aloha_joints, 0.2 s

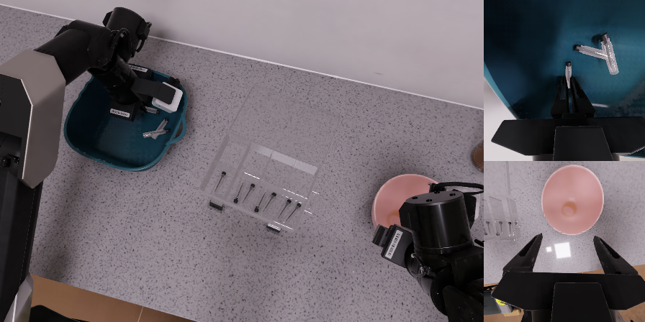R joints 28 92 -58 26 -18 34, 305 -224 142, 44 -7 -90, -16 -99 0, 94. L joints -3 141 -119 53 -4 90, 479 295 19, 14 -8 -99, -99 4 -14, 8. Camera 141 0 748, 35 9 -93, 25 -97 0
[-0.056, 2.456, -2.079, 0.917, -0.064, 1.572, 0.09, 0.496, 1.609, -1.011, 0.452, -0.312, 0.591, 0.99]

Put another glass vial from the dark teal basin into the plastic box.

[-0.077, 2.394, -2.078, 0.976, -0.067, 1.457, 0.00, 0.496, 1.609, -1.011, 0.452, -0.312, 0.591, 1.00]
